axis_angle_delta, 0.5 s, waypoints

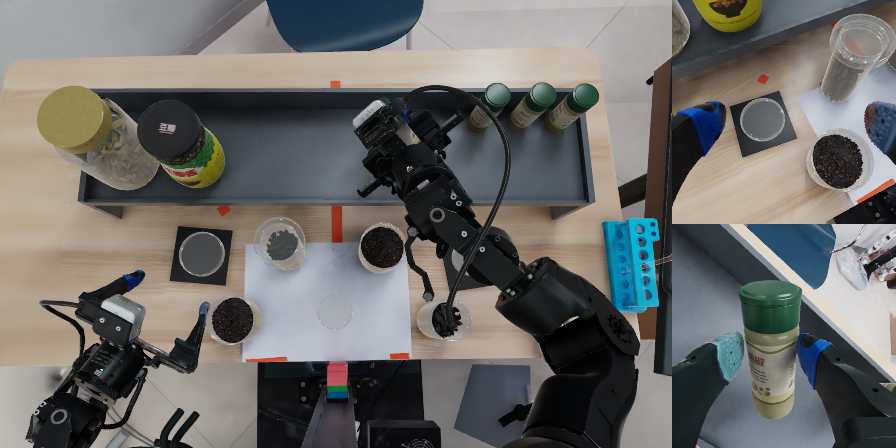R 426 -88 218, 78 16 -60, 49 -76 42, 36. L 200 223 204, 78 -39 -50, -45 -89 -1, 94. Camera 153 -7 848, 20 0 -98, -3 -100 -1

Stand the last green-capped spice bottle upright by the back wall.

right position: -1.5 -0.9 0.6; rotation: 0.51 -0.71 -0.48 21.6; gripper: 2.0
left position: 0.0 0.0 0.0; gripper: 9.5
